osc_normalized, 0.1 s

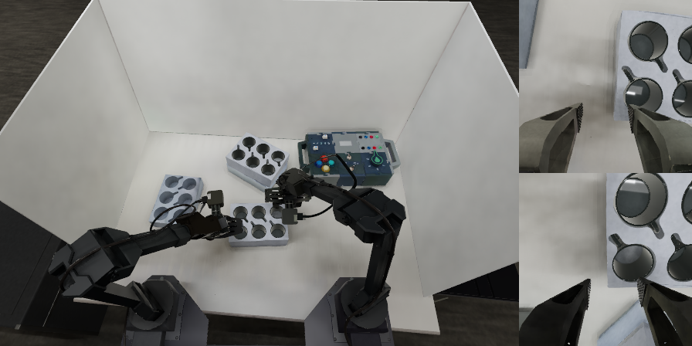R 331 -99 105, 2 2 -100, -2 100 2, 45. L 239 117 116, 31 1 -95, 8 -100 1, 46. Camera -104 -24 1030, 53 2 -85, 0 -100 -2

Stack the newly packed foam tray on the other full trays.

[0.000, 0.000, 0.000, 0.000, 0.000, 0.000, -0.30, -0.003, -0.013, -0.015, -0.001, -0.004, -0.013, -0.36]
